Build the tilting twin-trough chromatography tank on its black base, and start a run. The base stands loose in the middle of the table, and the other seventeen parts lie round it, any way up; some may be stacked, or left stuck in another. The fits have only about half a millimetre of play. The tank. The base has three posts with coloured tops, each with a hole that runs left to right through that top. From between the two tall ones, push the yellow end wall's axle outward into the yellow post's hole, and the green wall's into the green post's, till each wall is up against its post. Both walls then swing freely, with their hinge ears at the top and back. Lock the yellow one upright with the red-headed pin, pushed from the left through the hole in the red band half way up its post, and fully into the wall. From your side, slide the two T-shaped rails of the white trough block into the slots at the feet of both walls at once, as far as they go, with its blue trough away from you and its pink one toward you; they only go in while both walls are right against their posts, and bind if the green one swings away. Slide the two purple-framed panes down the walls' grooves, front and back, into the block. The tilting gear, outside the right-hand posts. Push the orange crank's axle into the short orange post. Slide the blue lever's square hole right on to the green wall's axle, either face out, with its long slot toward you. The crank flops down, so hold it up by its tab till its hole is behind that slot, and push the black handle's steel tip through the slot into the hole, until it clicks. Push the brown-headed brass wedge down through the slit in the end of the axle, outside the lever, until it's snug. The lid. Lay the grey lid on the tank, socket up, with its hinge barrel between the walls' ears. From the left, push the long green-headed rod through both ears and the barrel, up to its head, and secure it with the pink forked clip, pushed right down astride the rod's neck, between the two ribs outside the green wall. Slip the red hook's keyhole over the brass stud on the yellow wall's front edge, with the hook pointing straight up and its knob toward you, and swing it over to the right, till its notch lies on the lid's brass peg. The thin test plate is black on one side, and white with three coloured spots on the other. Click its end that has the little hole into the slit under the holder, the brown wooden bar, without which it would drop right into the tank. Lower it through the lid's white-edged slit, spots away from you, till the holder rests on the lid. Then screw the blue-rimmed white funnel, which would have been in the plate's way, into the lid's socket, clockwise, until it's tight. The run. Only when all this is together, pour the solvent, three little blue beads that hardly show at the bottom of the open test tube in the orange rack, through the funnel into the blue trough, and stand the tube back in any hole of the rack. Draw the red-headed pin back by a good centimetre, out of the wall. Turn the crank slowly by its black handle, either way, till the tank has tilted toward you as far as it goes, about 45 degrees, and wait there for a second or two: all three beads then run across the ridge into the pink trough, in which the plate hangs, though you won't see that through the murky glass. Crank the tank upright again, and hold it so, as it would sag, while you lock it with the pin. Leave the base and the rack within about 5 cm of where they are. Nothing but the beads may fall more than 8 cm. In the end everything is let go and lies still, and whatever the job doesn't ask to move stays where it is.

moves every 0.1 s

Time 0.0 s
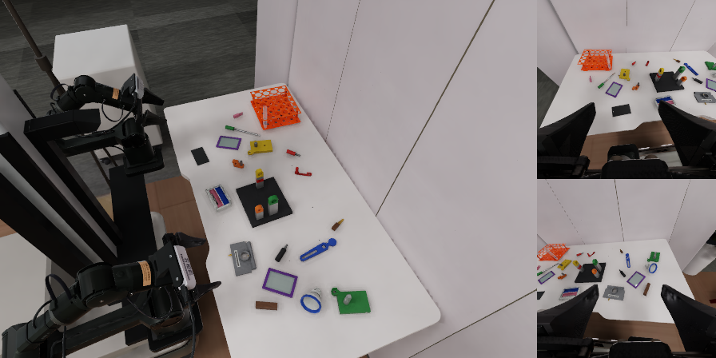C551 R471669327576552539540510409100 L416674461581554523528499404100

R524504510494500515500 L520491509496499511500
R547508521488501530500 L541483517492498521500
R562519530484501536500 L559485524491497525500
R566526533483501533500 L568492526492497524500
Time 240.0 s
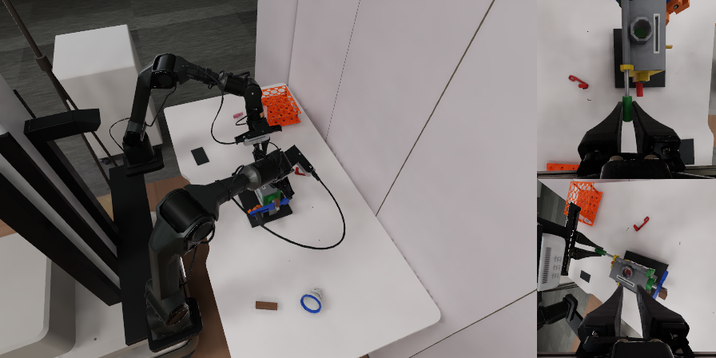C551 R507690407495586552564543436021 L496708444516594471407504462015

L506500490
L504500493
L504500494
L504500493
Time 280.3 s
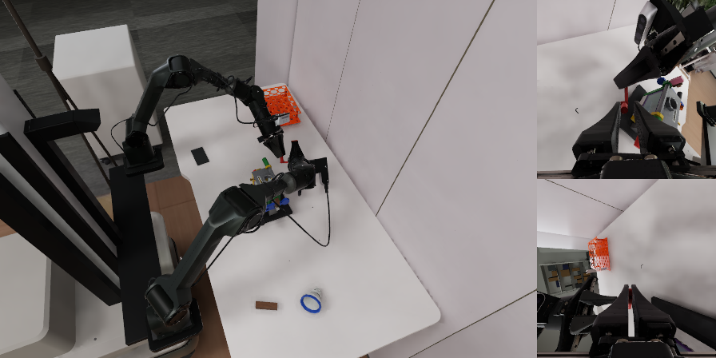C551 R527712440492562578514578439005 L513707444545562436456453423021

L488487520
L492494511
L496501505
L497503502
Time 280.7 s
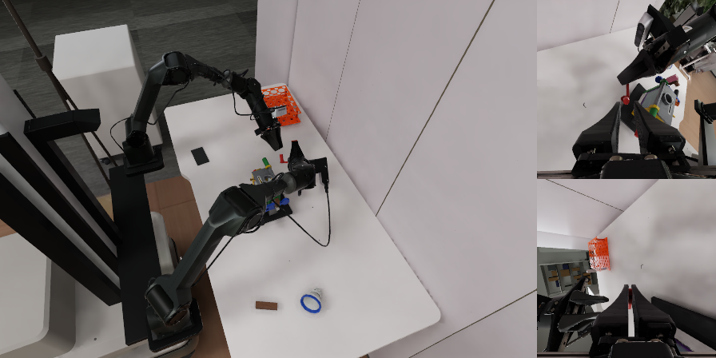C551 R527712440492562578514578439005 L511704448546562437456454423021

L497503502
L498503502
L498502502
L499501501
hold
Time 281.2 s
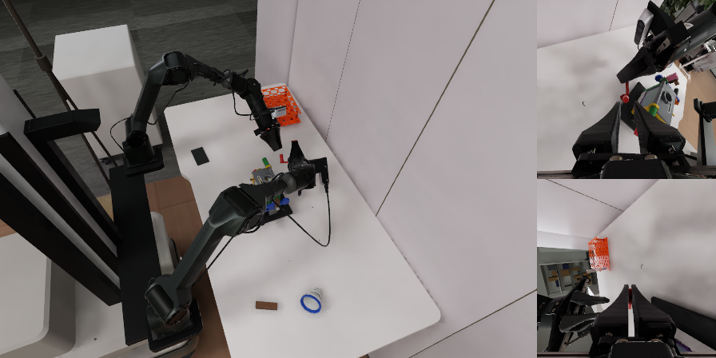C551 R527712440492562578515578439005 L511704448545563437456454423021

hold
hold
L494476490508506493506
L489452480516512486506
L478437470524518480500
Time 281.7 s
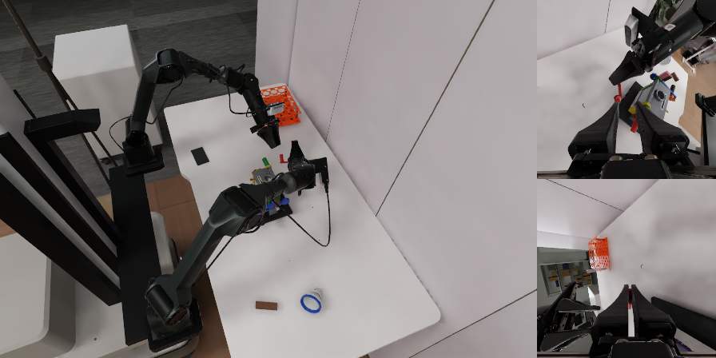C551 R527712440492562578515578439005 L509699446545565438451460423026

L470434464528521477500
R494476495501496497496 L459443464532524475500
R487452490503491493496 L453450467534525475500
R480434484503489490496 L448460472537527474500
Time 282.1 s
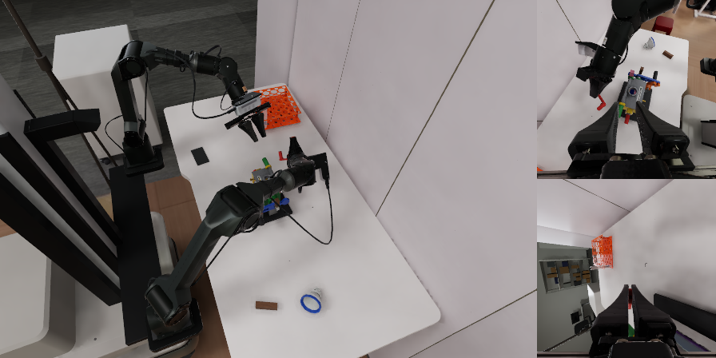C551 R526703439492561579521578441005 L493676432546573449422506437027

R476428479503489489496 L447466477537527473500
R484441466497499488496 L447479484538528474500
R492454455491508487496 L449487489538529475500
R490490453485514496496 L454500495538530476500
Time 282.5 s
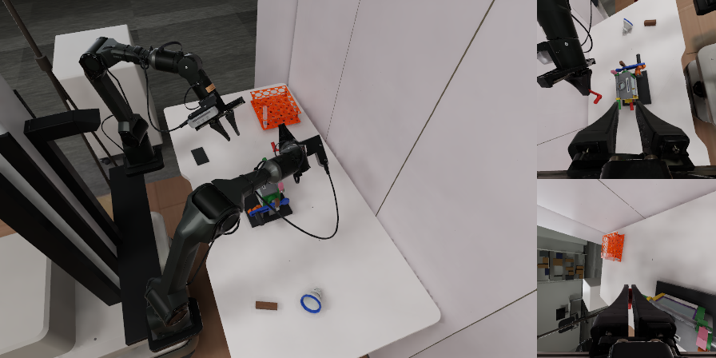C551 R520682429498565576533572439005 L474669426551578464414546478027

R486519457482519505496 L458508498538531477500
R464536471485515518496 L464519500537533480500
R445538483489510527496 L468526500537534482500
R432529492493508532496 L473539500536535487500
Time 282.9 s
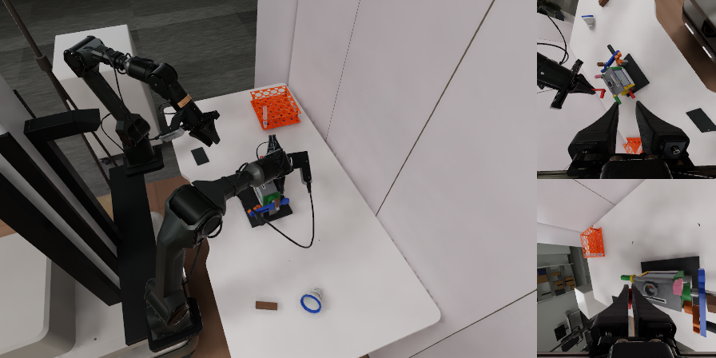C551 R508692419496576564512564424005 L459677426554581477426559532027

R426522496495508536496 L476549499535535492500
R422518497494510539496 L487534498523524495500
R421517496494511541496 L497515497511513496500
R421515494492513542496 L504501496503505496500
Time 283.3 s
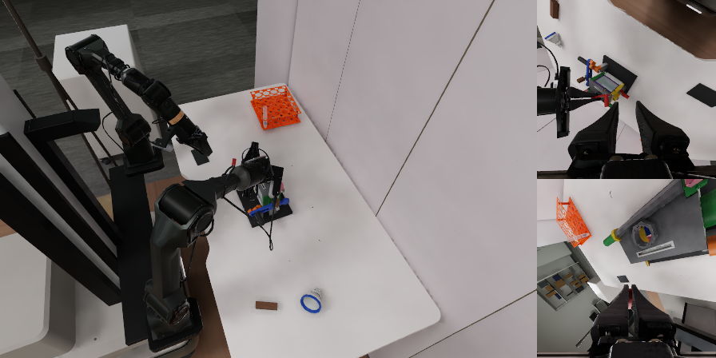C551 R483699417473574561479558421005 L454687427552584485439549562027

R421514492490515543496 L505498495500503497500
R447508494492511530496 L504499495500502498500
R472503497495507517496 L503499495
R491499499499503507496 L503499496
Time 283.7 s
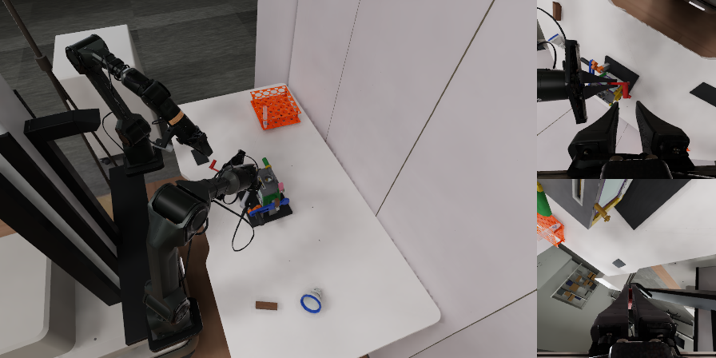C551 R467703416458569560456542421005 L454687426553583484441550563027

R497499499499502504496 L502500497
R497500498499501503496 L502500499
R497500498499501503496
R498500498
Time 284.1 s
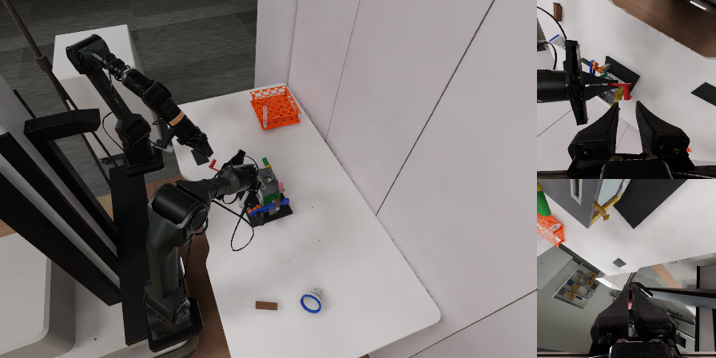C551 R466703416458568560455542421005 L455687426553583484441550564027

R498500498
hold
hold
hold
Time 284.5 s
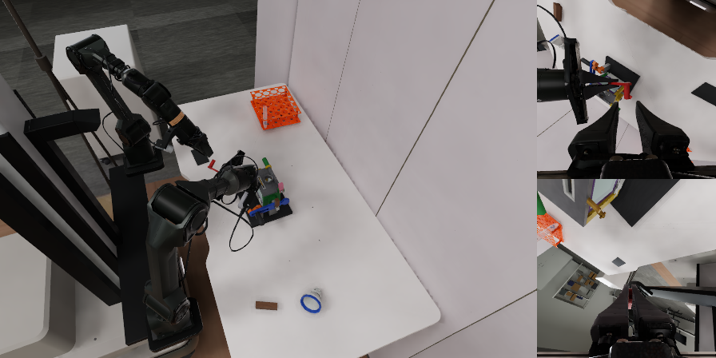C551 R466703415457568560455541421005 L455687426554583484441550564027

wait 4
L503506499499500499500
L506511498
L507514498
L506515499
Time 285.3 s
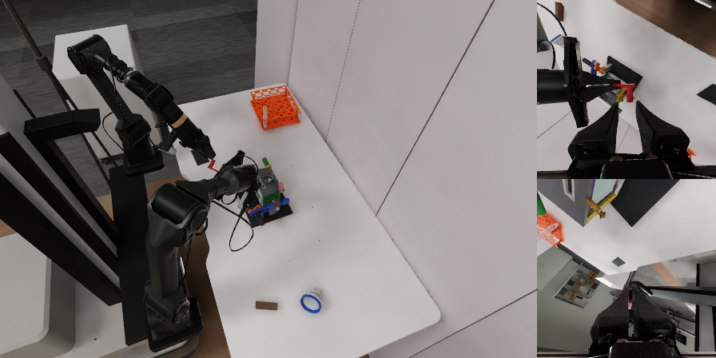C551 R466703415457568560455541421005 L457689425554582482442552563027

L505513500499499499500
L502509501
L502508501
L502509501
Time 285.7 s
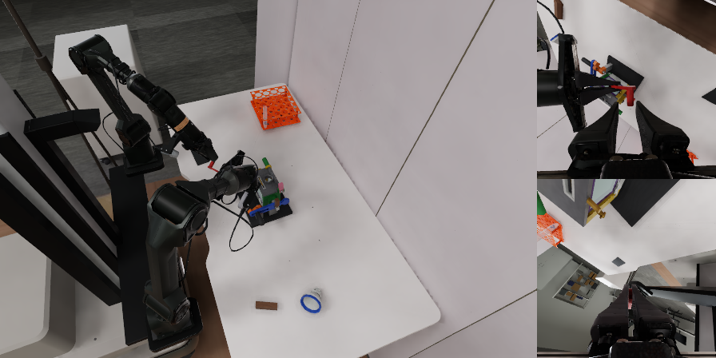C551 R466703415457568560455541421005 L458691424556581482443553563027

L503510501
L502511501
L501508501
L500506501
